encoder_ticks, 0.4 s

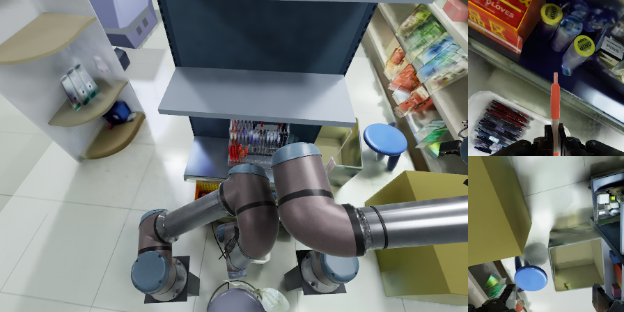R joints 0 -115 102 -89 -65 -63, 243 -661 432, 43 -21 -88, 42 91 -1, 87. L joints 7 -34 135 -200 -74 79, 256 -79 -216, 28 -11 -95, 31 -93 20, 8. Camera -102 23 998, 57 -1 -82, -4 -100 -2
2042,738,3207,1031,1310,1334,87,2132,1662,3584,-226,1204,2951,8

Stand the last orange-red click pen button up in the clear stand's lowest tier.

2042,738,3207,1031,1310,1334,88,2065,1425,3675,-157,1461,3163,0
